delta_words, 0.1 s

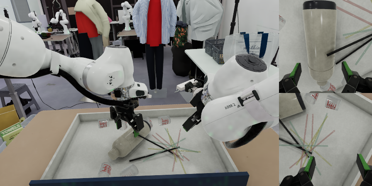R 179 427 578, -19 84 50, 80 -17 58, 81. L -78 468 593, 1 100 0, 79 0 -61, 81. Camera 556, -3 45 89, 100 7 0

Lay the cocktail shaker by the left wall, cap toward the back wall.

L down 31 away 2 tipaway 0
